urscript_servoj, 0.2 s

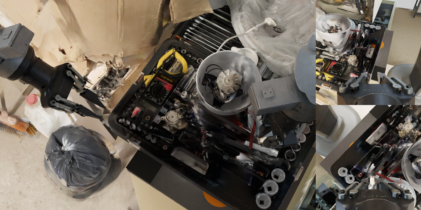R joints -102 -71 59 109 59 -10 -45, 393 -115 120, -4 6 -100, 88 47 -1, 16. L joints 15 -4 20 -110 -42 13 70, 348 215 146, 0 -69 -72, -100 0 0, 23. Camera 99 15 874, 38 12 -92, 29 -96 0
servoj([-1.7788, -1.2326, 1.0267, 1.8957, 1.0238, -0.1693, -0.7848]) # right
rq_move(214) # right
servoj([0.2696, -0.0729, 0.3449, -1.9117, -0.7289, 0.2305, 1.2252]) # left
rq_move(197) # left

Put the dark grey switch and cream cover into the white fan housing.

servoj([-1.7496, -1.2634, 1.0675, 1.7821, 1.0719, -0.1556, -0.8969]) # right
rq_move(224) # right
rq_move(196) # left
